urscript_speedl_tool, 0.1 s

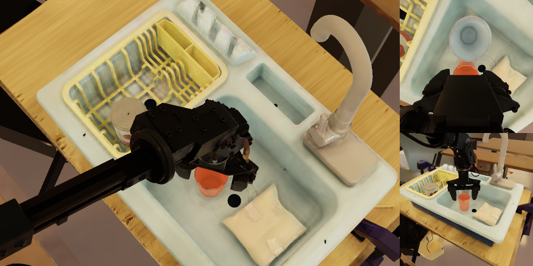R 15 648 208, 0 100 2, 97 0 -24, 51. Camera 733, 0 93 37, 100 0 0

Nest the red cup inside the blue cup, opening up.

speedl(in_tool([0.000, 0.000, 0.000, 0.00, 0.00, 0.00]), a=5)
rq_move(200)
